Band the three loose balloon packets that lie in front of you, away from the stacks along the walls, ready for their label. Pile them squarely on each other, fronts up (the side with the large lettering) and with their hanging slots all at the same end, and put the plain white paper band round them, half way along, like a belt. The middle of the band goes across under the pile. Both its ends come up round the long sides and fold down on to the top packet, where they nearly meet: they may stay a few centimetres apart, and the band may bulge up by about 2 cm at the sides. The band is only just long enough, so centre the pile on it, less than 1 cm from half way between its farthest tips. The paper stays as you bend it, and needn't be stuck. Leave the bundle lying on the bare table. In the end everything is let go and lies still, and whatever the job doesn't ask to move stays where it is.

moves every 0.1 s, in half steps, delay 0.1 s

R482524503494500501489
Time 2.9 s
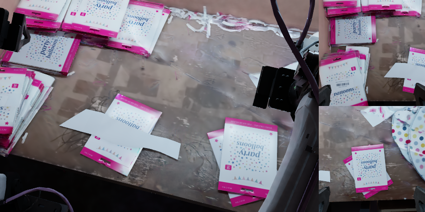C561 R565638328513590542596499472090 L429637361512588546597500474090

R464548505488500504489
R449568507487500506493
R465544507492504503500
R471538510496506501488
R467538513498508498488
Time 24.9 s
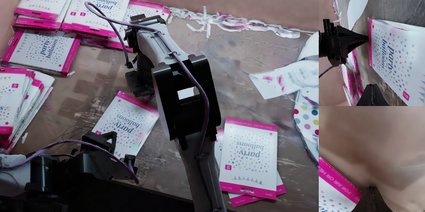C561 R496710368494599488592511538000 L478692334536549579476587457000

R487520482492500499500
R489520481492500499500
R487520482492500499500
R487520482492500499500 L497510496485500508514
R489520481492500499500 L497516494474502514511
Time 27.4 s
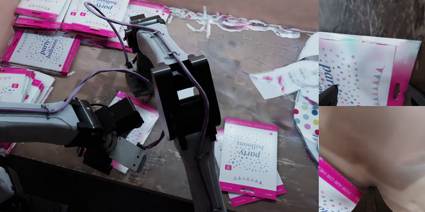C561 R496710368494599487592511538000 L476708329507598521456522413074

R489520481492500499500 L488518484489504506500
R489520481492500499500 L488516484489504506500
R489520481492500499500 L488516484489504506500
R489520481492500499500 L488516484489504506500
R489520481492500499500 L487516482489504506500
R489520481492500499500 L488516484489504506500
R489520481492500499500 L488514484489504506500
R489520481492500499500 L494512497489504506500
R489520481492500499500 L499510508489504506500
R489520481492500499500 L505508522491504505500
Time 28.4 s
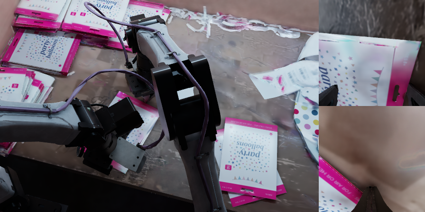C561 R496711368494599487592511538000 L476708329507598518456519412074

R489520481492500499500 L513506533494504503500
R489520481494500499500 L515504538
R489520481492500499500 L518502540
R489520481492500499500 L515500532
R489520481492500499500 L512500529
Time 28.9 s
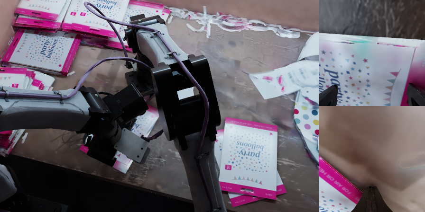C561 R496711368494599487592511538000 L478709334506599514456515412075

R489520481492500499500 L506492517514504496500
R489520481492500499500 L501484510523504491500
R489520481492500499500 L496474503532502485500
R489520481492500499500 L494466499538502485500
R489520481492500499500 L498462498538500483491
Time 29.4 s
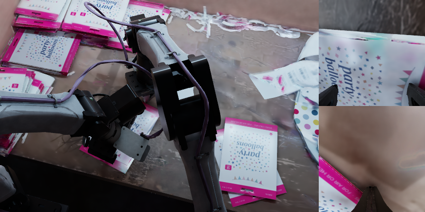C561 R496711368494599487592511538000 L478706336512595527455530416075

R489520481492500499500 L500462500540498480491
R489520481492500499500 L496464501538496481487
R489520481492500499500 L494466499540496480491
R489520481492500499500 L496464501540494480487
R489520481492500499500 L496464503540494480491
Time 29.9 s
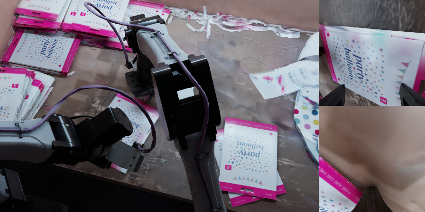C561 R496710368494599487592511538000 L478700333524584549458554427054

R489520481492500499500 L497464506540494480488
R489520481492500499500 L497462508541492478492
R489520481492500499500 L497462508541492478488
R489520481492500499500 L499460510543492476491
R489520481492500499500 L500460514543492476487
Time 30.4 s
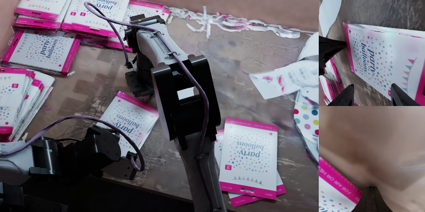C561 R496711368494599487592511538000 L477696332532567567464574443035

R489520481492500499500 L502458514543492474492
R489520481492500499500 L507456521531494479492
R489520481492500499500 L512452527522494485495
R489520481492500499500 L514462528513496490489
R489520481492500499500 L512476527509496493491
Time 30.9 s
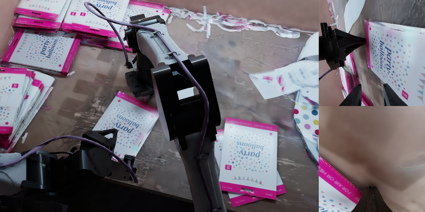C561 R496711368494599487592511538000 L478692334536552577472585455019

R489520481492500499500 L513482520505498495495
R489520481492500499500 L512492510503502495486
R489520481492500499500 L510496503503502495486
R489520481492500499500 L508500497
R489520481492500499500 L503504495
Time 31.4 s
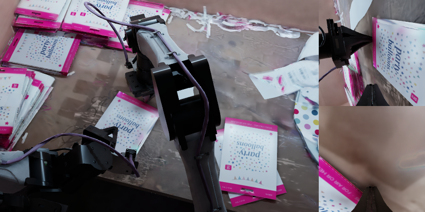C561 R496711368494599487592511538000 L479691337536550579474586457000

R489520481492500499500
R489520481492500499500
R489520481492500499500
R489520481492500499500
R489520481492500499500
